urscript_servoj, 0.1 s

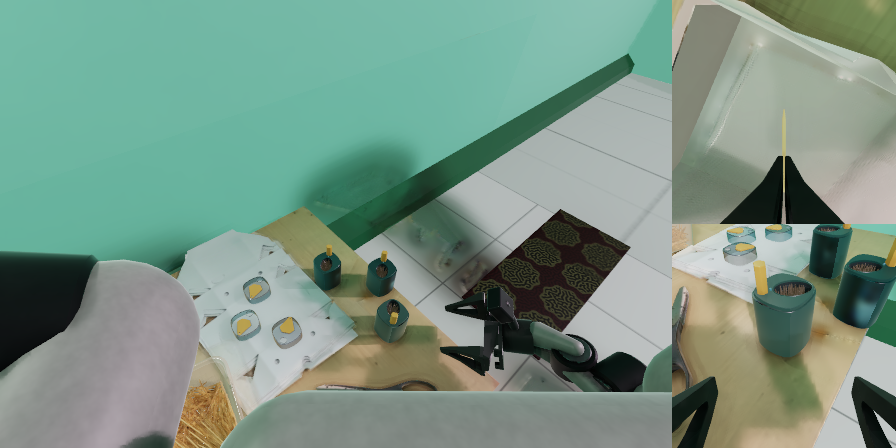R joints 33 64 1 -117 24 -17 -50, 358 -153 68, 29 89 -36, 95 -31 0, 85. L joints 2 114 -76 -108 -39 -6 8, 16 451 44, -2 -8 -100, -94 34 -1, 1. Torso joints 240. Base. Camera 65 60 653, 69 0 -72, 0 -100 0
servoj([0.5741, 1.1214, 0.0143, -2.0413, 0.4216, -0.2942, -0.8753]) # right
rq_move(14) # right
servoj([0.0324, 1.9830, -1.3307, -1.8894, -0.6845, -0.1061, 0.1338]) # left
rq_move(252) # left
set_torso([0.240])
set_base([0.000, 0.000, 0.0000])

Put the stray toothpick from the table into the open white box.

rq_move(12) # right
servoj([0.0498, 1.9394, -1.3118, -1.8574, -0.6784, -0.0949, 0.1285]) # left
rq_move(255) # left
set_base([0.000, 0.000, 0.0002])
